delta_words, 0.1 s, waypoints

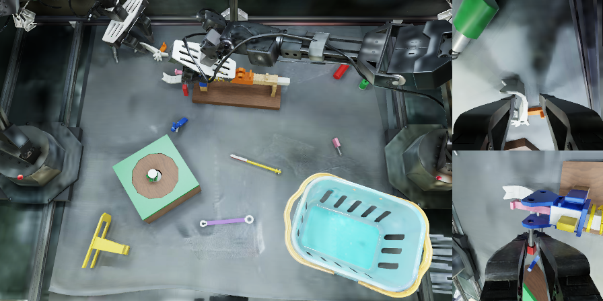R -108 770 442, -50 86 10, 86 50 -7, 4. L -231 848 594, 34 94 -9, 46 -8 88, 30. Camera 862, -2 95 32, 100 2 0

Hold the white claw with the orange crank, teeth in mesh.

R up 1 near 1 tipaway 0 close 4 L right 2 up 3 near 4 cw 1 close 30
